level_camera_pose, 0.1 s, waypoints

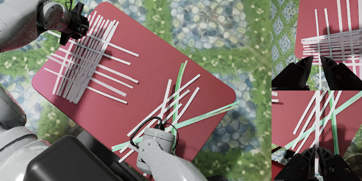R 49 982 61, 2 100 5, 96 0 -29, 9. L -181 965 493, 32 92 23, -46 36 -81, 21. Camera 1040, 0 96 27, 100 0 0
R512745265502600505596500471009 L455741373532592523454536419021

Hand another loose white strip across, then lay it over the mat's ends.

R513741282500600506600500498000 L472733362528596505433523430021
